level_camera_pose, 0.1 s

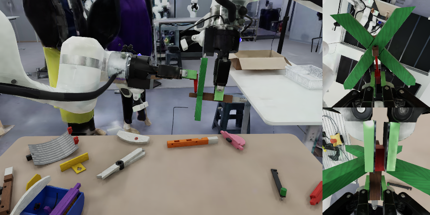R 144 248 575, -12 93 -35, 13 37 92, 21. L 78 199 606, 98 8 -17, 13 36 92, 10. Camera 567, -1 44 90, 100 2 0
R536562394488593465513537592021 L519550401598508483513536592010

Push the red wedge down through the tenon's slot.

R536562394488593465513537592000 L519551401598508483513536592000
